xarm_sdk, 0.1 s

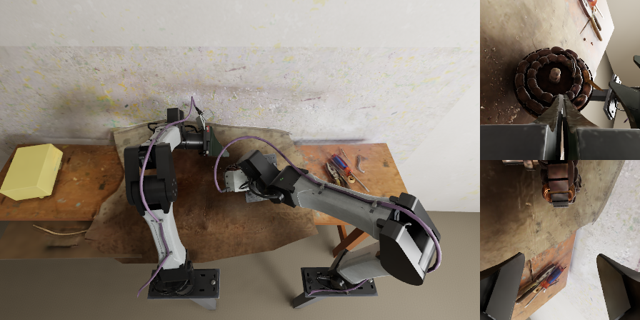R 299 -29 147, 66 14 -74, 74 7 67, 82. L 398 109 124, 21 -91 -36, -48 -41 77, 0. Camera -122 47 834, 57 1 -82, -1 -100 -2
right.set_servo_cartesian([298.7, -29.3, 146.6, 137.7, -3.1, 98.6])
right.set_gripper_position(804)
left.set_servo_cartesian([398.3, 108.9, 124.2, 114.9, -31.7, -1.0])
left.set_gripper_position(0)

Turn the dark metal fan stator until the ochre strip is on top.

right.set_servo_cartesian([298.6, -29.5, 146.7, 137.7, -3.1, 98.7])
right.set_gripper_position(808)
left.set_servo_cartesian([403.9, 113.5, 149.1, 114.4, -38.2, -1.1])
